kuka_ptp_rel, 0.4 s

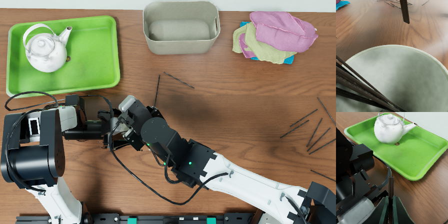R joints 58 88 53 11 12 0, 280 122 212, 66 64 -40, 72 -69 9, 3. L joints 6 114 48 -37 76 103, 274 118 63, 6 -97 -23, -100 -6 0, 66. Camera 44 39 904, 33 -3 -94, -1 -100 3

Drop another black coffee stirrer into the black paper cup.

R: PTP_REL {A1 1.43, A2 6.96, A3 -7.43, A4 15.93, A5 3.76, A6 2.46}
R: GRIP(0.0)
L: GRIP(65.5)
